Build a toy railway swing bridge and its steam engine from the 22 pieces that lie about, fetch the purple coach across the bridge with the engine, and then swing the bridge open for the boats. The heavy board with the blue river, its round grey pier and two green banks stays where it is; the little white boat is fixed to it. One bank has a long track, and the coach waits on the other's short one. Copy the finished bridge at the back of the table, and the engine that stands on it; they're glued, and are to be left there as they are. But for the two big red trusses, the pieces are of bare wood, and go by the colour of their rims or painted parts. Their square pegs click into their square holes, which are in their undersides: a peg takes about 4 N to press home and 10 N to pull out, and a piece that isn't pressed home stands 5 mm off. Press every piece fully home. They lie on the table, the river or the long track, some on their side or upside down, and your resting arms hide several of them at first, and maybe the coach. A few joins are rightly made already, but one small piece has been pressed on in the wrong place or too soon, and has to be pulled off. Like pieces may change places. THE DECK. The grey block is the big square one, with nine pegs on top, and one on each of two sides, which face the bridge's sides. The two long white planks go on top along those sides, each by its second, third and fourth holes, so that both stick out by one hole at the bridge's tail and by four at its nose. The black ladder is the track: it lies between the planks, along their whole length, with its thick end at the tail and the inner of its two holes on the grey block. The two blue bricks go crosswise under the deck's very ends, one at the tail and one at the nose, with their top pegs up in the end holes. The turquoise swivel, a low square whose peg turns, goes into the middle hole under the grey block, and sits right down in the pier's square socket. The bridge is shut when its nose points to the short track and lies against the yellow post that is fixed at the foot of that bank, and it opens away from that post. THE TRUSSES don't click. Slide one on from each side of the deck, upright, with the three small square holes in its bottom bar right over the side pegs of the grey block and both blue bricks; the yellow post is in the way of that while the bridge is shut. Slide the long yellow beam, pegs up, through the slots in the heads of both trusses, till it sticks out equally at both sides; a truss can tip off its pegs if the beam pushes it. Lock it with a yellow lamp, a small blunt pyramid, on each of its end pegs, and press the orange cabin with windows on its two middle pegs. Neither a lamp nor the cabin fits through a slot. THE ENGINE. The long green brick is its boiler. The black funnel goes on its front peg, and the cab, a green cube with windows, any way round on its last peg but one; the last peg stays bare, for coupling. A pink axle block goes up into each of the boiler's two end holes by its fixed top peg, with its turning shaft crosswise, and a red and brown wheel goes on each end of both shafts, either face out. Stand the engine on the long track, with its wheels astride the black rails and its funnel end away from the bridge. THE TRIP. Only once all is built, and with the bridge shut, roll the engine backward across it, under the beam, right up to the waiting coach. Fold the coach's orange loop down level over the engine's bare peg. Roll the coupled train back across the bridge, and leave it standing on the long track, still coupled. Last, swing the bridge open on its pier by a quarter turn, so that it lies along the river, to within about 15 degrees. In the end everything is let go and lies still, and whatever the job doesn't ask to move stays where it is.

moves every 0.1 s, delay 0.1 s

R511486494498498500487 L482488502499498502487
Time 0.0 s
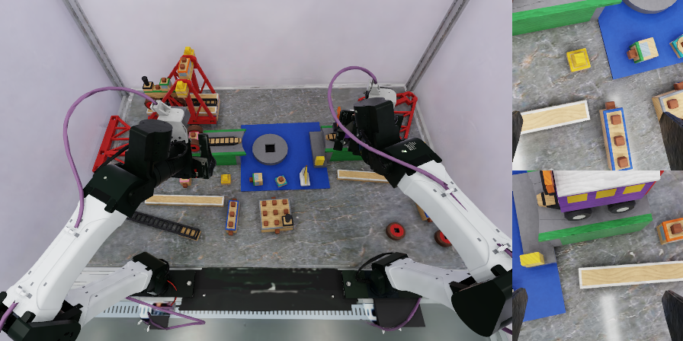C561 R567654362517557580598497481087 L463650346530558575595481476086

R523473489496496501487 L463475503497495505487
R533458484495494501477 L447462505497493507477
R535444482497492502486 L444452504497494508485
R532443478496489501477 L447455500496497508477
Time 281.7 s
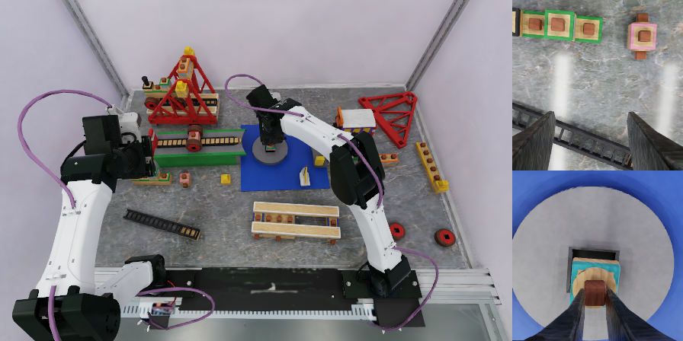C561 R510698391496586550600500509013 L424663348497576564600500505045

R499503500
R500503500
R500503500
R500503501
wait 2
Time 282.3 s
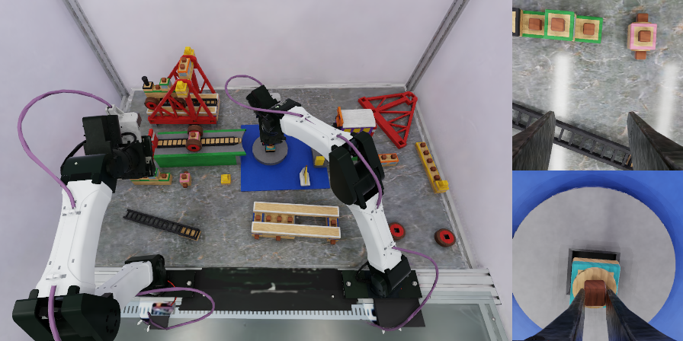C561 R510699391496587550600500509013 L424663348497576564600500505045

R500498501
R500497501
R500497501
R499497501
R499497501
R499497501
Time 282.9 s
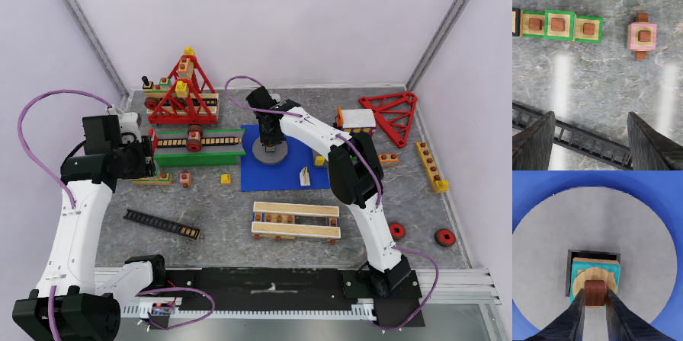C561 R510699391496587549600499509013 L424663348497576564600500505045

R500498500
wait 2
R500502499
R500504499
R500506499
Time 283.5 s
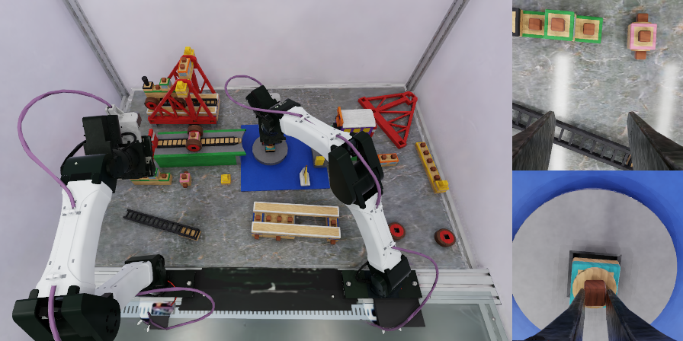C561 R509699391496587550600500509013 L424663348497576564600500505045

R501508499
R502510498
R503512497
R503512496
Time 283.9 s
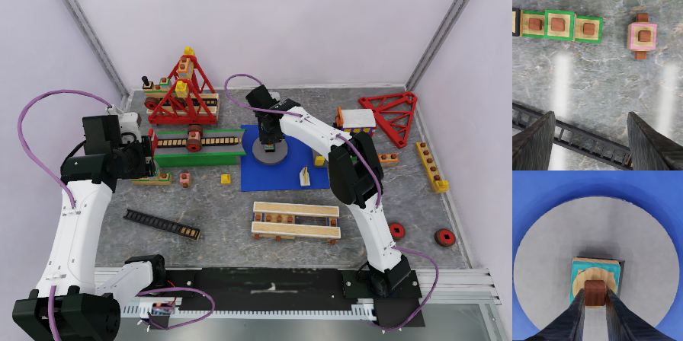C561 R509698392495586551600501509013 L424663348497576564600500505045

R504512495497500498490
R504512494497500498490
R504512494497500498490
R503512494497500498490
R503511495
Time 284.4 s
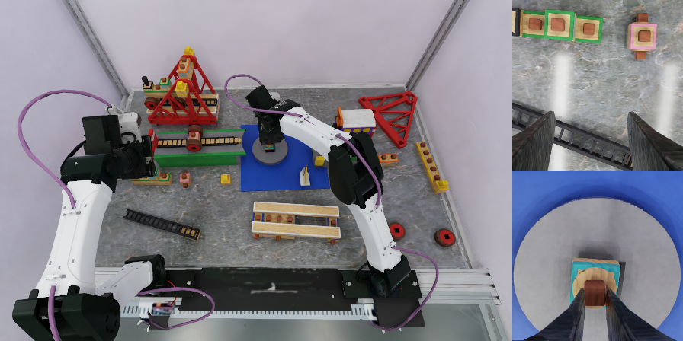C561 R509699392495586551600501509013 L424663348497576564600500505045

R503509496
R502507497
R501504498
hold
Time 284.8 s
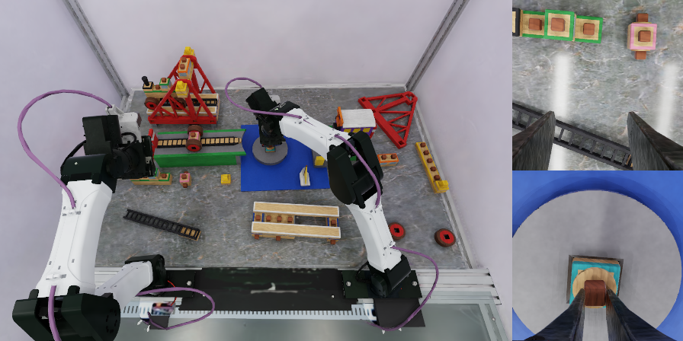C561 R509701391496587550600500509012 L424663348497576564600500505045

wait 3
R500502500
R500504500
R501506499
R501509497499500499490
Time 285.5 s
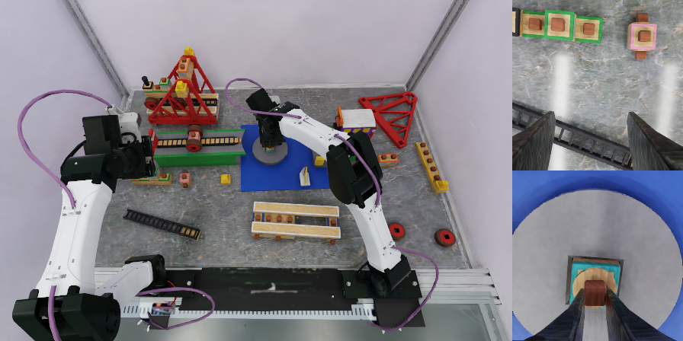C561 R510702391496587550600500509012 L424663348497576564600500505045

R502510496
R502508496498499499490
R502507497
R502505497
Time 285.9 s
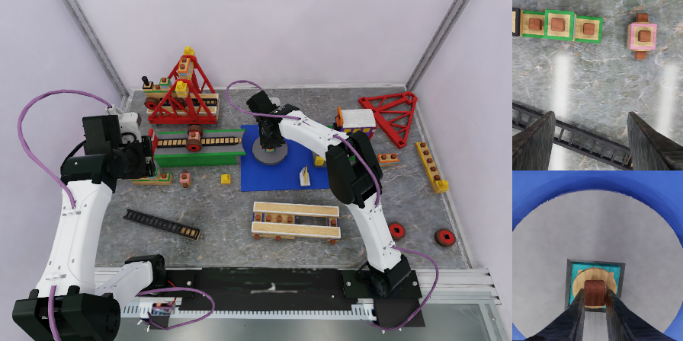C561 R510703391496587550600500509013 L424663348497576564600500505045

R502505496
R502504496
R501504496
R501503496
R501503496
R502503496
R502503496
R502503497
R501503496
R501503496
R501503496
R502503497
R502503497
R502503497
R501503497
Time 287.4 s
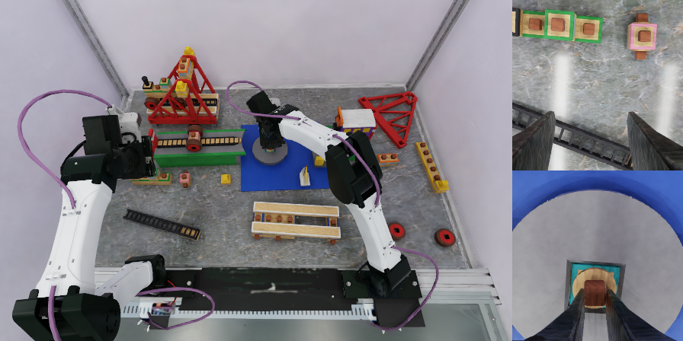C561 R510704391496587549600500509013 L424663348497576564600500505045

R501503497
R502503497
R502502498
R502502498
hold
R501501498
hold
R501501499
R500499500500500500508
R499498501
R499498501501500501525
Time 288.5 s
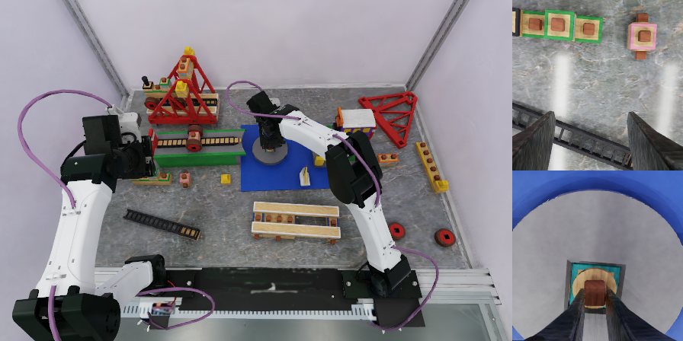C561 R510704391495587549600500509013 L424663348497576564600500505045

R499498501501500501524
R498497503502500501519
R500497504
R500497503
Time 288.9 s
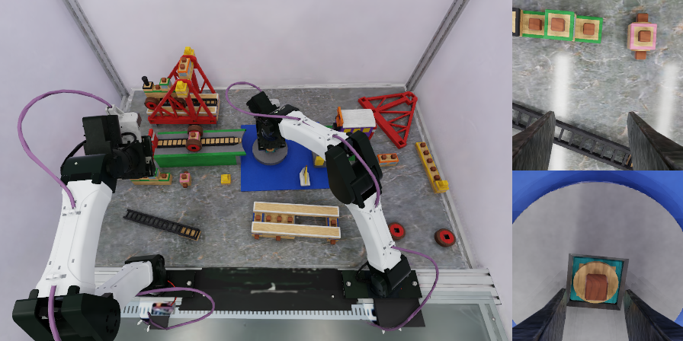C561 R509704390495588548599500510036 L424663348497576564600500505045

R500497504
R500497503
R500497504
R500497504
R499491501
R499484499
R500471495
R500457493503501501500
R499457494503501501500
R495458500506501503500
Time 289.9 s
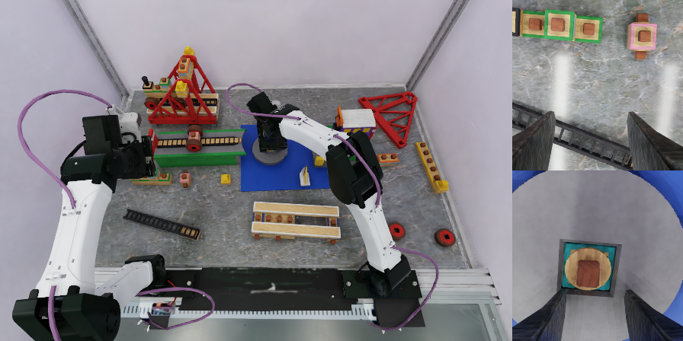C561 R512704386498590543599497510037 L424663348497576564600500505045

R489458509510501505500
R485458515512501507500
R484458517513501508500
R484458518513502508500
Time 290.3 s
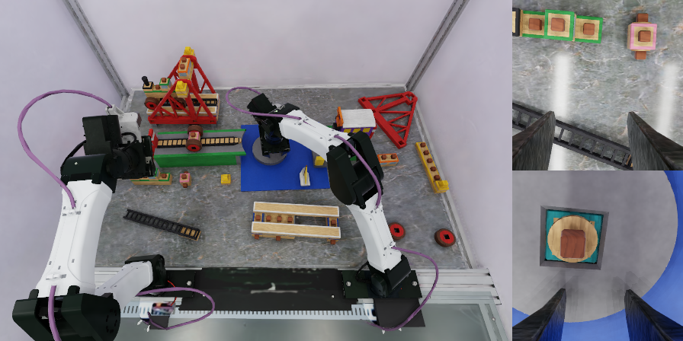C561 R514704383501592539599494511037 L424663348497576564600500505045

R484459519513502508500
R487462519512502508500
R492474515510502505500
R498491510506502503500
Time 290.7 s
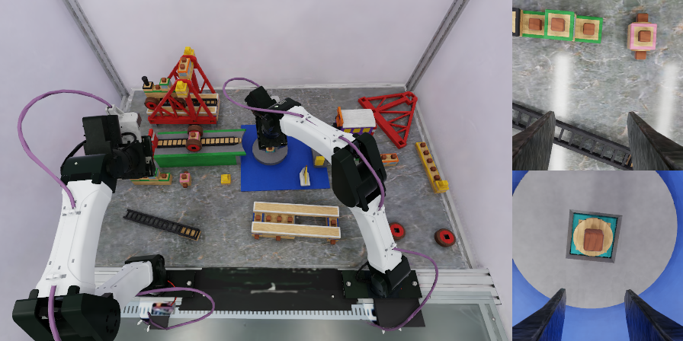C561 R510695385496589546599499511037 L424663348497576564600500505045

R500504506
R501511502
R502512499
R503513498497501498500
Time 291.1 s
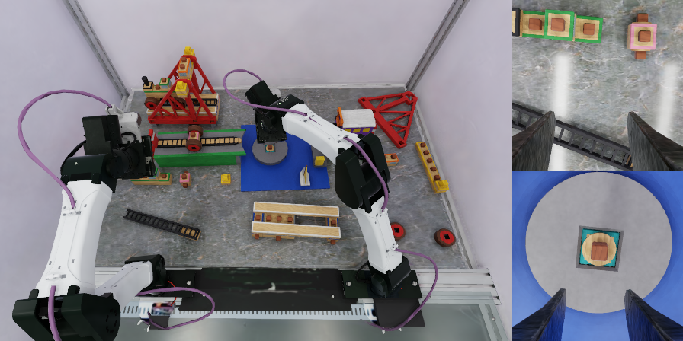C561 R509691388494586551599501510037 L424663348497576564600500505045

R503513497497500498500
R503513497497500498500
R503512497497500497500
R503510498497500498500
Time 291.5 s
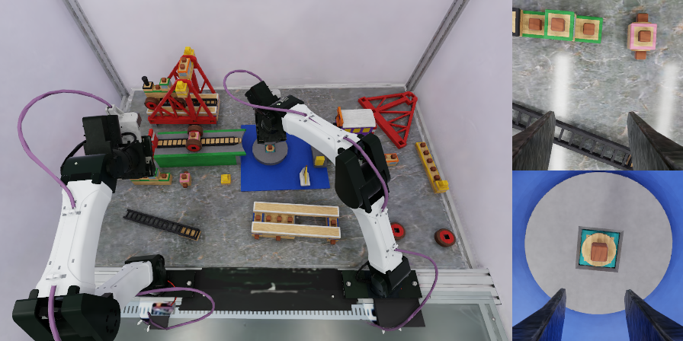C561 R509691388494586551600501510037 L424663348497576564600500505045

R502508499
R502505499
hold
R500498499
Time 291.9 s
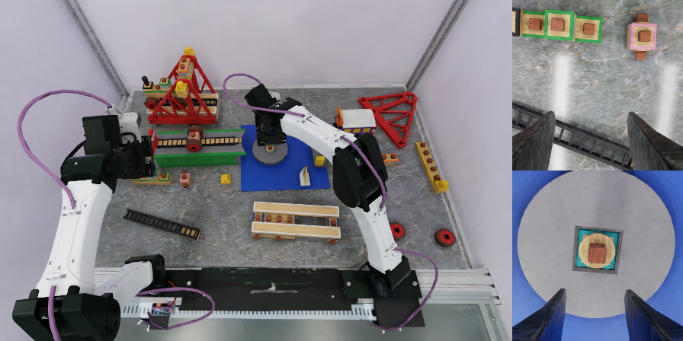C561 R509694387495587549600500509037 L424663348497576564600500505045

R500498499
R499497500
R499497501
R499497501
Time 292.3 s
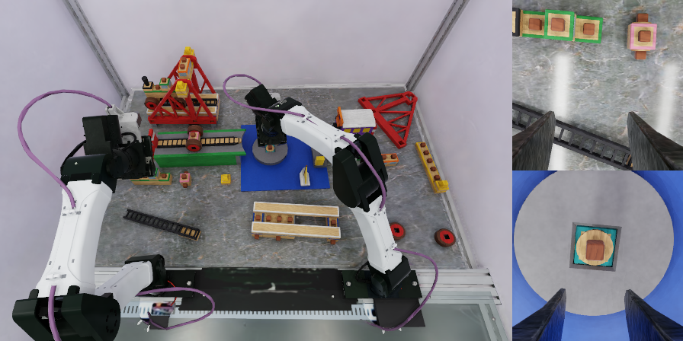C561 R510695387496587548600499509037 L424663348497576564600500505045

R498497502
R498497501
R511494495 L511503498499506500500
R525492489501502501500 L522506497498512501500
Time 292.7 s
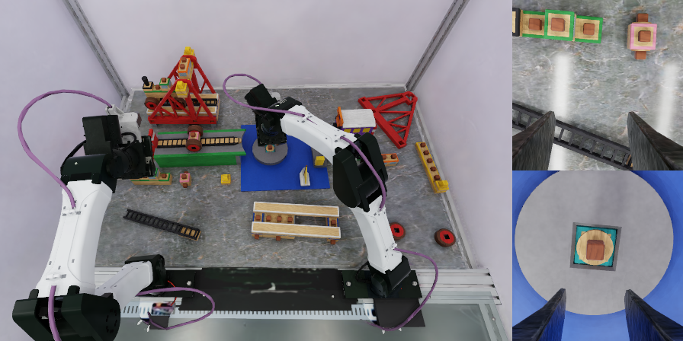C561 R510694387496587549600499509037 L424663348497576564600500505045

R535489483 L530509495498516501500
R540475483503503503500 L534512492497518502500
R537463488507502506500 L534514491496518502500
R532463488508501506500 L533512491497518502500
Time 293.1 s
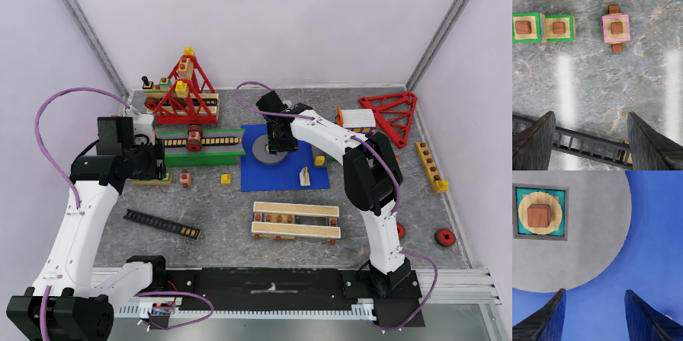C561 R521696381501590545600496506037 L433664347505578563600501490045

R532469485507500505500 L533512491497518502500
R533474483506499504500 L533514491497519502500
R534479482505499504500 L532514492497519502500
R535478482505499503500 L533515493497519502505
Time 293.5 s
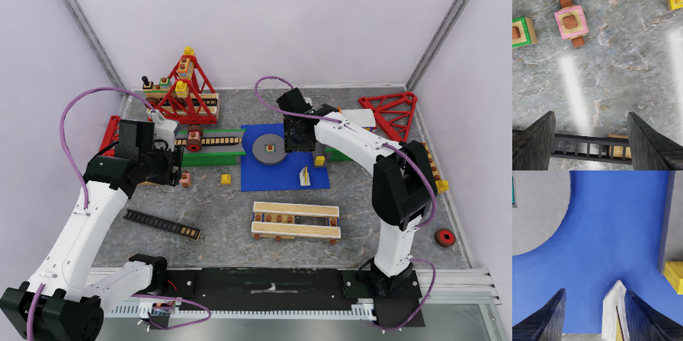C561 R532688375500587548600499502037 L443667345515579559596503472045

R535477482506499503500 L534515494497519502505
R533478482506499503500 L535515494497519501500
R534479481506499503500 L535515493497520501500
R535480481506499502500 L536515493498520501500
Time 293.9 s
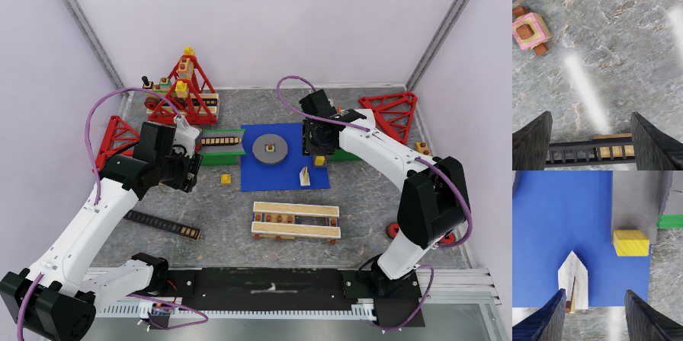C561 R544683370500586551600501499037 L453670343523581554589504455049

R534482481505499502500 L535515493498520501500
R535483480505498501500 L536515493498520501500
R535484478505498501500 L536514494498520501500
R535486477504498500500 L536514494498520501500
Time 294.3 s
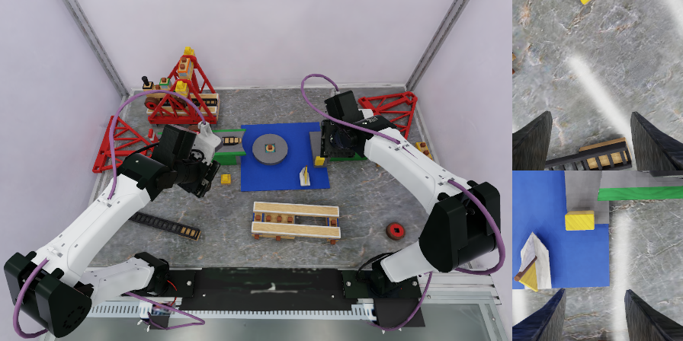C561 R555677365500583555600502496037 L464673341531583547579505439049

R535486476503498500500 L537513493498520500506
R536487475503498499500 L538510493498521500506
R535491474 L537508494499520499505
R535492472501497499500 L539506495499521499500
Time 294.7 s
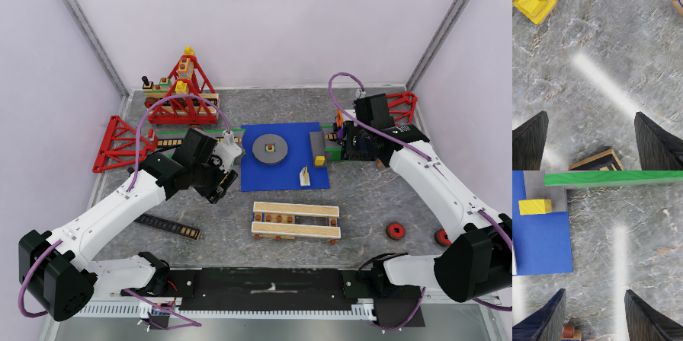C561 R567670360502580560600503493037 L474678339536585538566504425054

R534491472501497499500 L541502496500521498500
R533493473501497498500 L541498497501521497500
R532493473501497498500 L542498497501521496500
R532494473501496498500 L542499496501521497500
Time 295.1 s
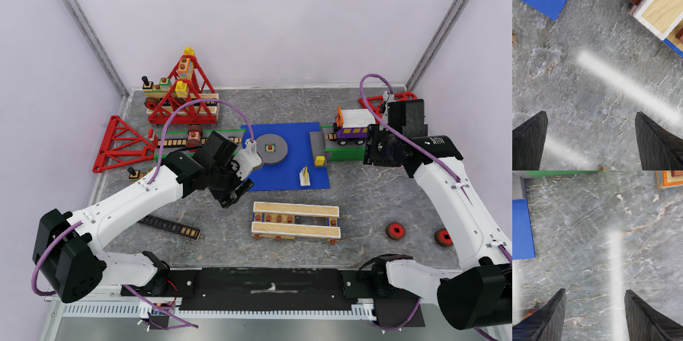C561 R580665353505578563599502490037 L484682336541587528551504414054

R531495474501496498500 L541500496500521497500
R518499480500495499500 L545502494500524497500
R504504487499493499500 L548503492499526497500
R495508493498493500500 L540501493500521497500
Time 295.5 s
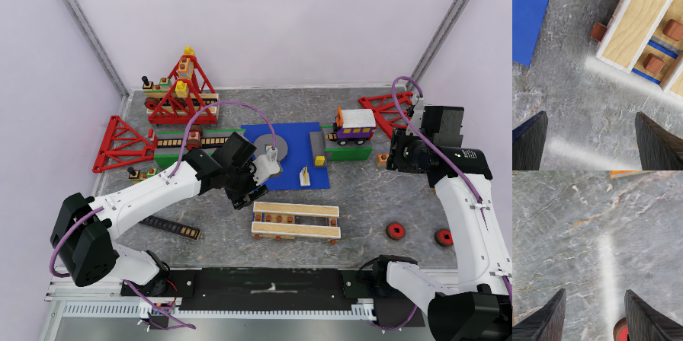C561 R591661348509576565599500486037 L495684335545587519534503406054

R493509496498494500500 L541501492499522497500
R494508497499495501500 L538500492499521497500
R495508497499495501500 L538499493499521497500
R495506498500496501500 L533503491498519498500
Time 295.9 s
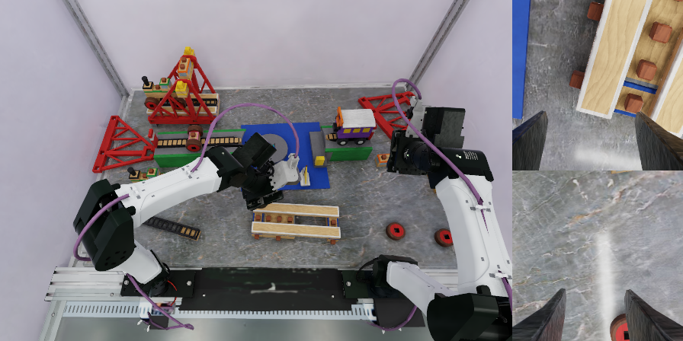C561 R590662346507577564599500489037 L506686334548587510516503401054

R497502499 L525505490498516498500
R499498501 L520505491498514499500
R500497502 L517504492498512498500
R500497503 L517501493498510498500
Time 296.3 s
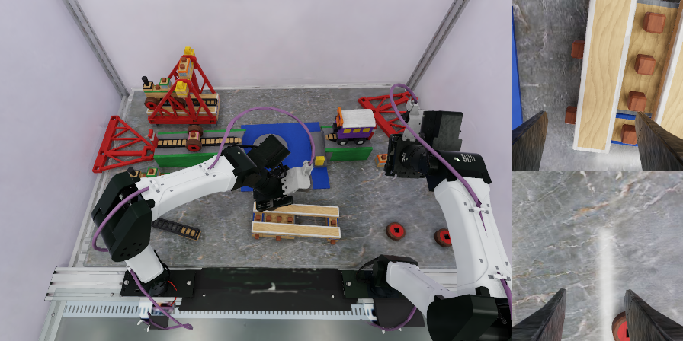C561 R589663345505578563600500492037 L513689333549587504503503400054

R501499503 L515500493498509498500
R501499502 L515500493498509498500
L515501493497509498500
L514501493497509498500
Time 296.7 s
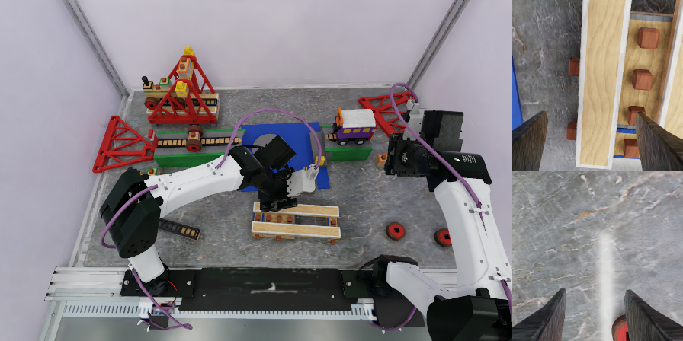C561 R589663346505577564600500493037 L516690332549587501497503400054

L511500493497507498500
L508499493497506498500
L506497493497504498500
L506497493497504498500
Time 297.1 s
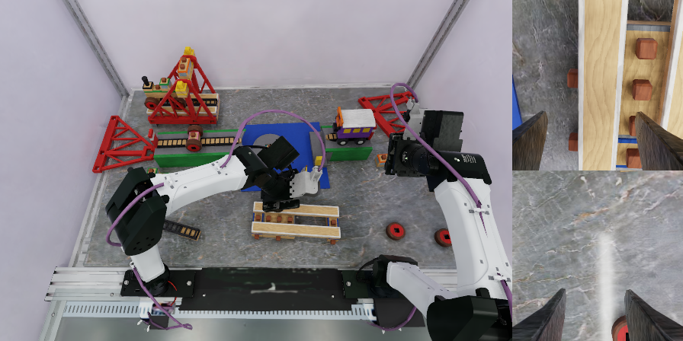C561 R589663346505576564600500493037 L518691332549587499494503400054

L506497493497504498500
L506497494497504498500
L505498494498503499500
L502500495
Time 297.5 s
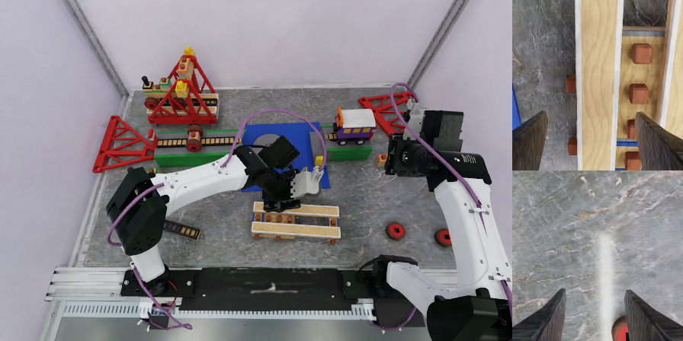C561 R589663346505576564600500493037 L519690332550586498492502400054

L499501496
L498501498
L497501500
hold
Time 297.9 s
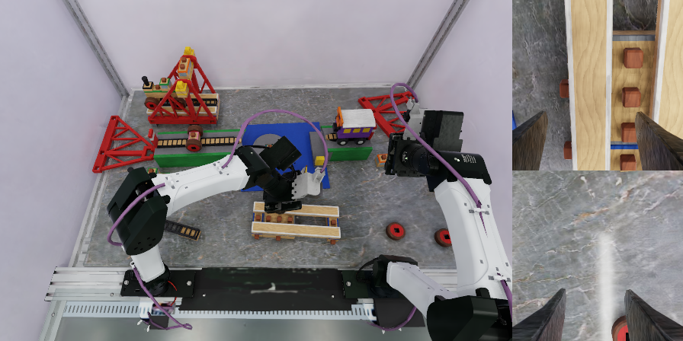C561 R589663346505576564600500493037 L519690330550586496490501400054

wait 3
L502508501
L505514501
L506519501500498500500
L506518502
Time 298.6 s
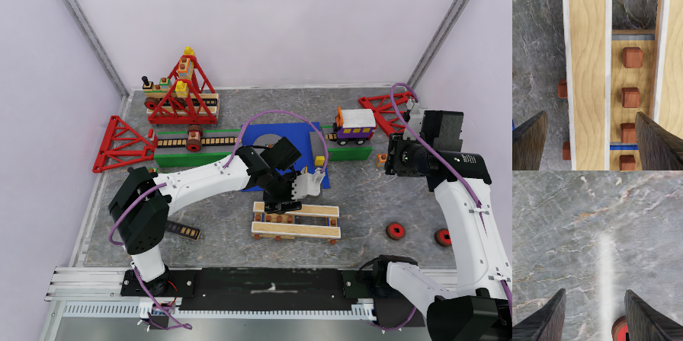C561 R589663346505576564600500493037 L520691330550587495490500400054

L505518500
L503517499
L502518498
L501518498
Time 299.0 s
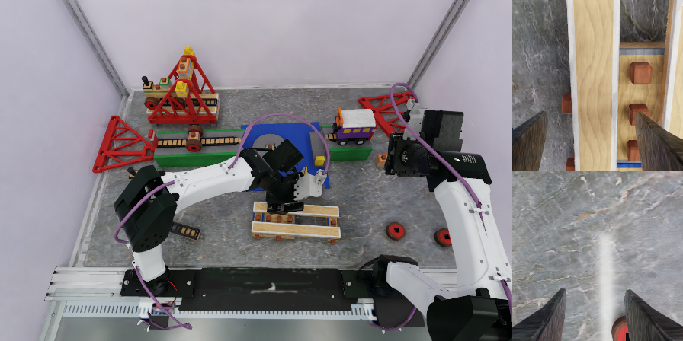C561 R589663346505576564600500493037 L521694331550586495490501401055

L501517499
L501517499
L500516499
L499514498
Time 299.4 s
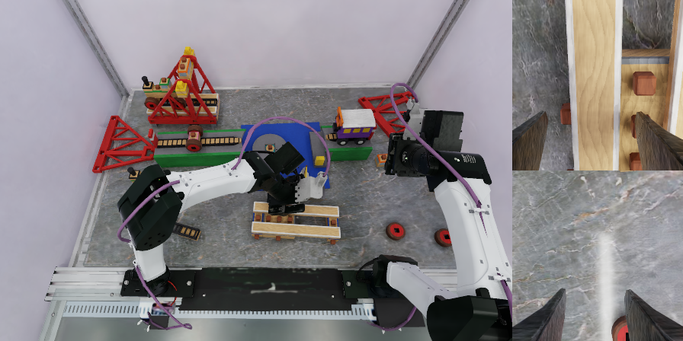C561 R589663346505576564600500493037 L522697331551586495490501401055

L499511498
L498509498
L498509498
L497508498
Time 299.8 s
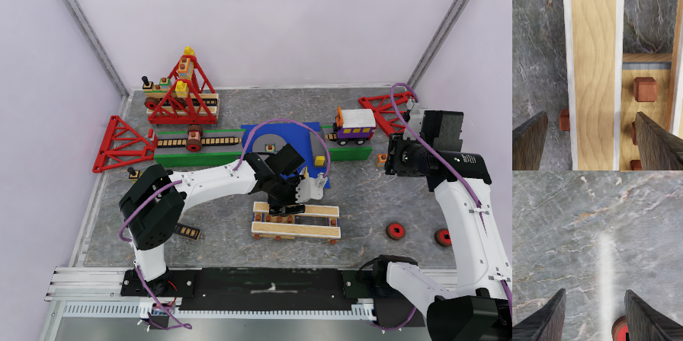C561 R589663346505576564600500493037 L523698331551586495490500400055

L498505500
L499502502
L499501502
hold
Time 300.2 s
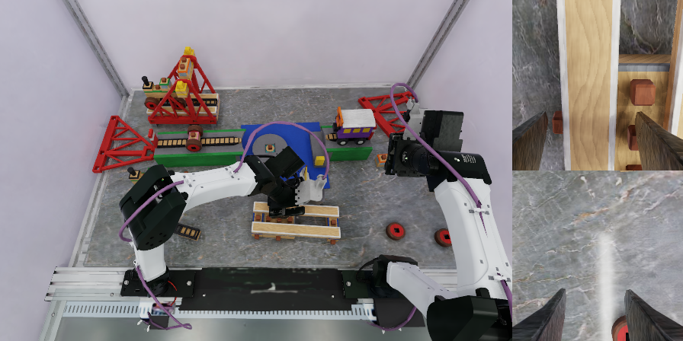C561 R589663346505576564600500493037 L522700330551586496491500400055

hold
hold
hold
L499501500500500500463
L499501500500500500463
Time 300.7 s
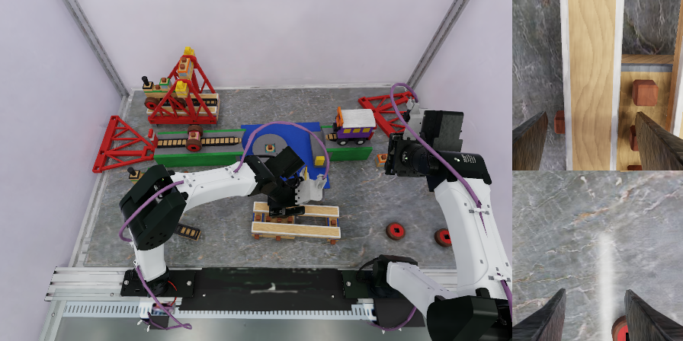C561 R589663346505576564600500493037 L522700331550586496492501400050

L499501500500500500473
L499500500500500500487
L499500500500500500487
L499500500500501500487
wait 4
L500485500
L500470501500500499490
L486457504500492501490
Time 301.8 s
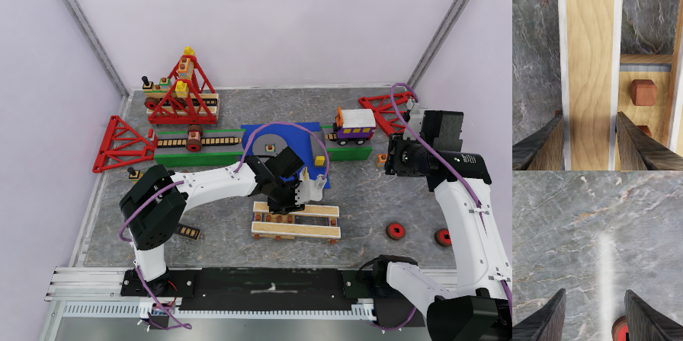C561 R589663346505576564600500493037 L522700330550586496492500400031

L472445507499485502490
L464437512500478501490
L460431516500473500490
L464431519502471497490
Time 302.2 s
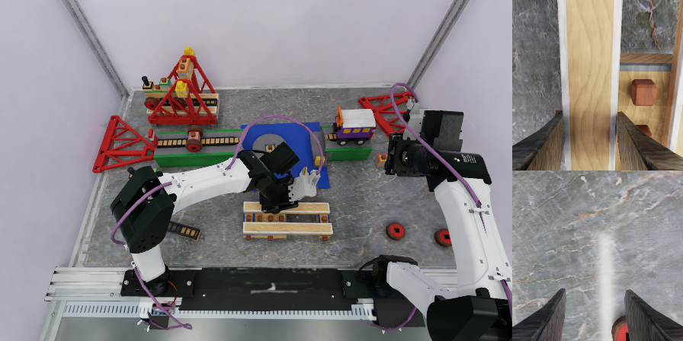C561 R589663346505576564600500493037 L513694331543590499503497400031

L468435517502471497490
L472439515502471497490
L473441515502470497490
L475442515503470496490
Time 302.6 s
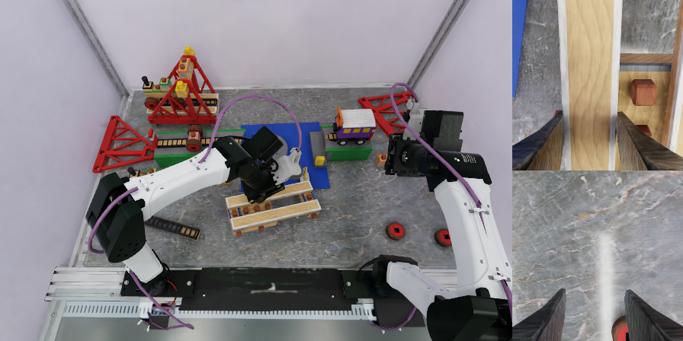C561 R589663346505576564600500493037 L502683335537592510529498404031

L474442515503469495490
L475443515504469495490
L477444515505469495490
L479446516505469495490
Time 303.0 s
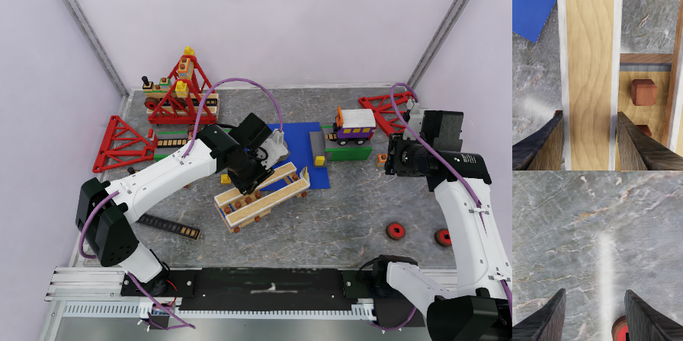C561 R589663346505576564600500493037 L494675339530593519554500416031

L480448516506469494490
L481450518507469494490
L482453519507469494490
L485455522508469493490
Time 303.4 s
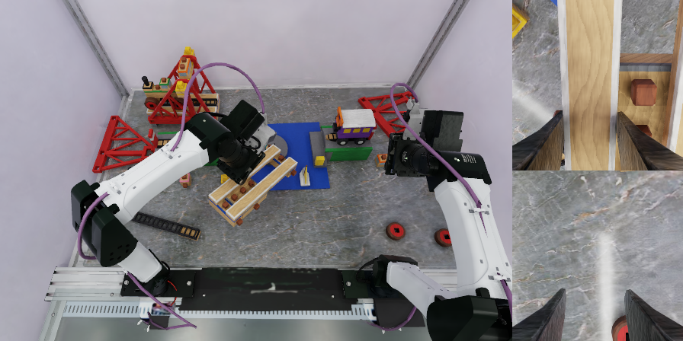C561 R589663346505576564600500493037 L488668343522594528575502433031

L487457525509469493490
L491463530509468494490
L494468535508468494490
L500479543508469495490
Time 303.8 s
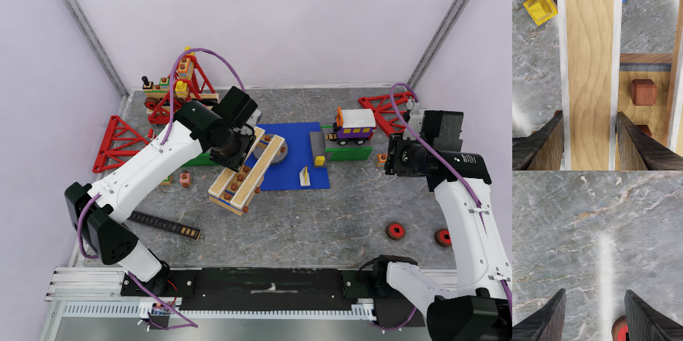C561 R589663346505576564600500493037 L484661348515592536589503455031

L503487549509469495490
L503487540509476495490
L507490540509480495490
L511490542510484494490
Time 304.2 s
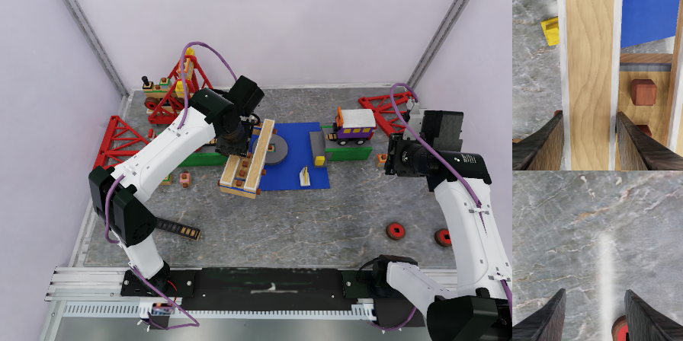C561 R589663346505577564600500493037 L485665358504592539597505478031

L515491548512486493490
L517496551512487493490
L518497553512489494490
L519494553512490493490
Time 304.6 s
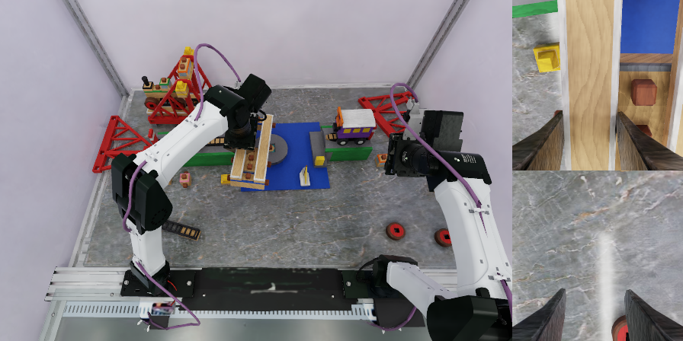C561 R589663346505577564600500493037 L489671367500592539599506488031

L521492555513491493490
L520491554513491493490
L518488552513491494490
L518490552513491494490
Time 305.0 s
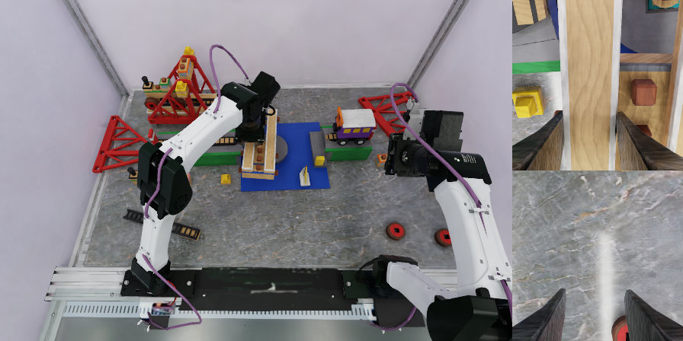C561 R589663346505577564600500493037 L495679378498591541600505493031

L516490549512491494490
L513490544511491495490
L508487536510492496490
L501487525509493497490
